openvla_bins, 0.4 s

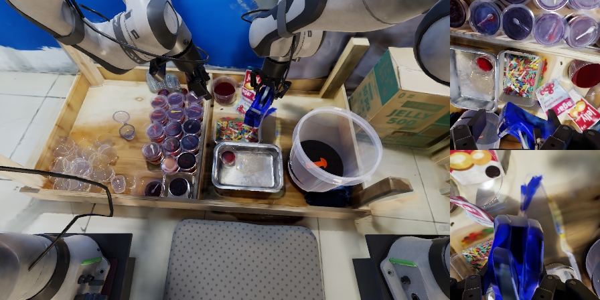R 144 -187 838, -11 60 79, 89 41 -19, 57. L -55 -196 733, 39 43 82, -10 -86 50, 78. Camera 830, 0 -45 -90

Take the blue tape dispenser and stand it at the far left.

102 134 127 129 154 178 49 128 128 128 128 128 128 226
